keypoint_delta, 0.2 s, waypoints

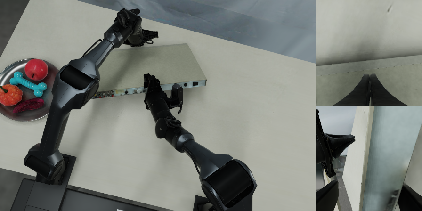R 51 814 353, -25 49 83, 14 87 -47, 65. L 13 861 550, 16 95 26, 98 -19 10, 0. Camera 953, 10 94 32, 99 -11 0

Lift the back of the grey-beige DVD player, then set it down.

R501502500501503496499493503 L500502499498500500498500500
